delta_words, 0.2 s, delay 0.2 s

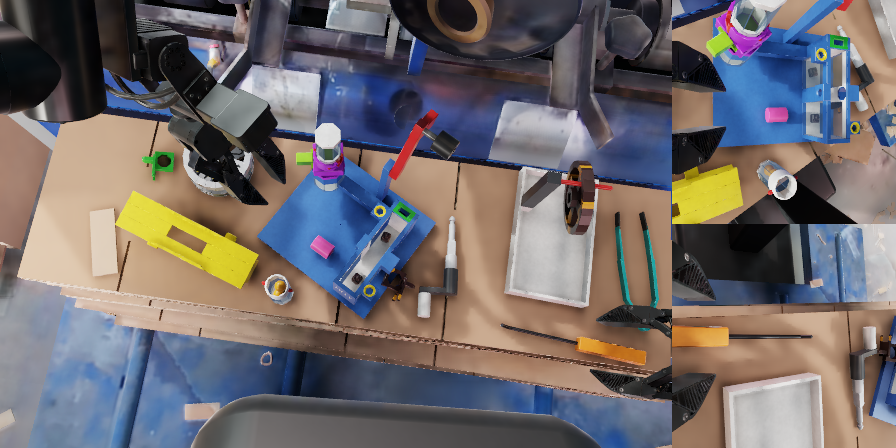R 367 817 34, -56 82 13, 24 1 97, 65. L -93 736 242, 37 88 -29, -61 0 -79, 32. Camera 773, 0 97 25, 100 0 0

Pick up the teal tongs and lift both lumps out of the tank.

R right 1 up 9 near 1 open 1 L right 0 open 1
